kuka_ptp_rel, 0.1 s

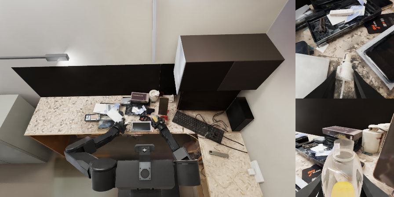R joints -15 12 30 -70 -17 7 -12, 522 -67 61, 87 49 0, 49 -87 -1, 42. L joints 38 -46 -76 91 53 15 -14, 473 187 41, 69 -40 -60, -56 -82 -11, 28. Camera -135 -27 1310, 57 1 -82, -1 -100 -2

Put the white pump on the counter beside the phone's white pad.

R: PTP_REL {A1 -0.04, A2 -0.02, A3 0.03, A4 0.01, A5 -0.08, A6 -0.01, A7 0.04}
R: GRIP(30.2)
L: GRIP(14.5)
